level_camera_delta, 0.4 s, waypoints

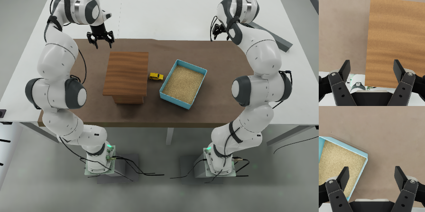R 384 822 885, -7 99 8, 100 7 -2, 77. L -332 816 806, -1 100 -9, 100 2 7, 78. Camera 1159, 0 89 45, 100 0 0

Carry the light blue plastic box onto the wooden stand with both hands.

R466537503500468499498 L595526448505470498495
